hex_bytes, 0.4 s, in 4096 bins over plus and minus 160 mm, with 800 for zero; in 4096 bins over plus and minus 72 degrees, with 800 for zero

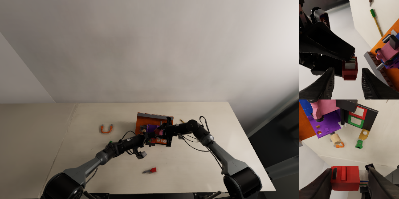R 70 695 367, -71 67 21, -9 21 -97, 45. L 28 689 347, 87 20 46, -34 91 23, 36. Camera 926, 2 74 67, 100 -2 0

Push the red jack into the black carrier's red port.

800800800800800800FFF804802897800800800A32
